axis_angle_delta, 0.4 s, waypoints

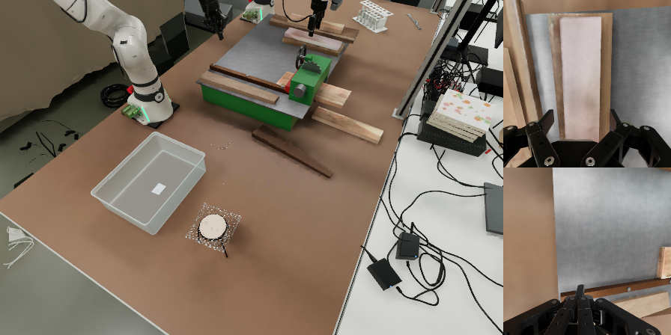R 142 -166 233, 30 0 -95, 95 2 30, 0. L 456 192 167, -1 0 -100, -1 -100 0, 87. Camera 862 -1145 868, -30 52 -80, 87 49 -1

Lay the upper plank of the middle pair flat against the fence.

right position: 0.0 -0.1 0.1; rotation: 0.43 -0.89 -0.14 0.5; gripper: 0.0
left position: 0.3 0.2 -3.6; rotation: 0.49 -0.64 -0.59 1.2; gripper: 8.3
